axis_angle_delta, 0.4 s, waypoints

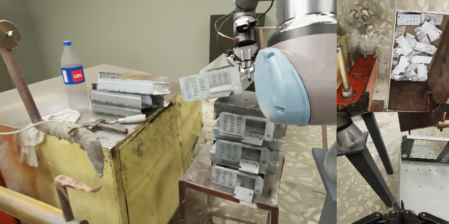R 228 -625 190, -13 65 -75, 98 -4 -21, 5. L 375 313 530, 48 0 -88, 0 100 0, 88. Camera 217 170 392, 32 -86 -39, -94 -33 -4

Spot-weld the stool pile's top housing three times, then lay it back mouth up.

right position: -11.1 -7.6 -3.0; rotation: -0.51 -0.76 -0.39 16.1; gripper: 0.0
